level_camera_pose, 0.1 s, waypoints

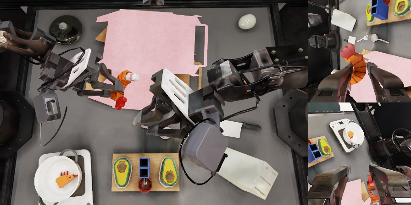R -21 409 58, -76 60 -26, -65 -64 41, 30. L -90 471 146, 70 68 -21, -70 71 -3, 25. Camera 698, -1 97 24, 100 1 0
R495602265424560474435436541030 L477618286570568479430571497025

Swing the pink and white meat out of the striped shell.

R496602271426561472433436538031 L478618285570568478429571496000
